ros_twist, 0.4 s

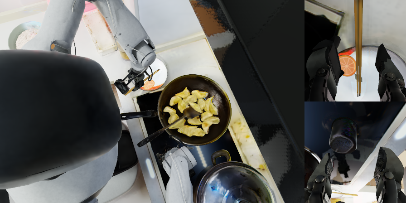R 288 -115 64, -4 16 -99, -96 -27 -1, 64. L 243 261 76, -28 -11 -95, -38 93 0, 46. Camera 217 -107 1026, 9 26 -96, 95 -32 0

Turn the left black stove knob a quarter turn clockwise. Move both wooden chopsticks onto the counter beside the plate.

right_twist: {linear: {x: 0.039, y: 0.008, z: -0.065}, angular: {x: 0.00, y: 0.00, z: 0.00}}
right_gripper: {position: 0.064}
left_twist: {linear: {x: -0.025, y: -0.009, z: -0.080}, angular: {x: 0.00, y: 0.00, z: 0.00}}
left_gripper: {position: 0.045}
